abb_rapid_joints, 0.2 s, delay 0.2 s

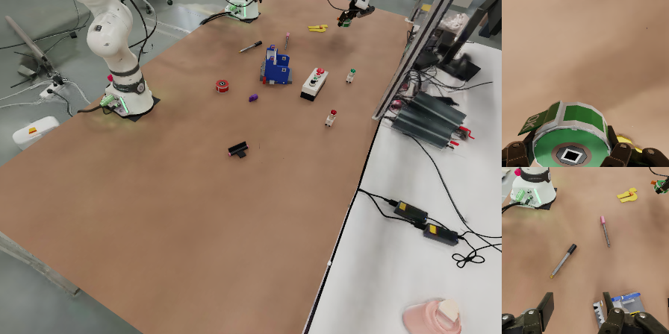R joints 29 -12 23 -130 46 139 -79, 296 -11 350, -4 60 -80, 98 18 8, 59. L joints -34 50 49 -94 -24 111 48, 596 645 70, -30 15 -94, -43 -90 0, 70. Camera 859 -1163 863, -24 55 -80, 88 47 6
T_ROB_R: MoveAbsJ [29.2,-12.0,22.8,-130.2,46.3,138.8,-78.9], vmax, fine, tool0;
T_ROB_R: g_MoveTo 59.2;
T_ROB_L: MoveAbsJ [-34.2,49.7,49.2,-94.0,-23.9,111.2,47.7], vmax, fine, tool0;
T_ROB_L: g_MoveTo 69.8;

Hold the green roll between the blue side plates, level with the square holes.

T_ROB_R: g_MoveTo 59.0;
T_ROB_L: MoveAbsJ [-35.1,49.2,49.2,-93.5,-24.1,107.9,43.8], vmax, fine, tool0;
T_ROB_L: g_MoveTo 29.6;
